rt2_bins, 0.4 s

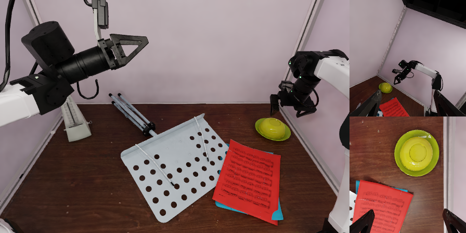R 434 -417 183, 24 -1 -97, -9 -100 -1, 95. L 321 80 490, 37 -90 22, -87 -25 42, 75. Camera -163 0 661, 77 0 -63, 0 -100 0

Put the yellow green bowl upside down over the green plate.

0 128 128 128 128 128 128 0 128 128 128 128 128 128 51
